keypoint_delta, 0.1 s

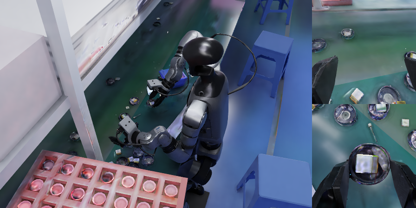R -16 964 993, -58 78 -25, -38 2 93, 48. L -159 916 770, -76 32 57, 58 -8 81, 80. Camera 1047, 0 70 71, 100 0 0

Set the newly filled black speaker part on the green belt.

R481500539480501544514499462 L500500500
